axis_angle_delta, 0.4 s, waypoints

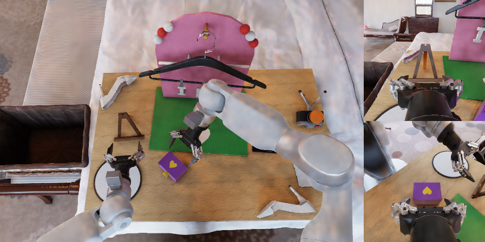R 427 97 154, -47 33 -82, 59 81 -1, 100. L 460 307 154, 89 20 -42, 22 -98 0, 101. Camera 167 26 1077, 40 8 -91, 14 -99 -2

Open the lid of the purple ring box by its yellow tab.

right position: -0.7 -2.7 0.1; rotation: 0.41 0.08 -0.91 12.0; gripper: 9.8
left position: -3.4 -3.0 1.5; rotation: 0.05 0.22 -0.97 12.5; gripper: 5.9
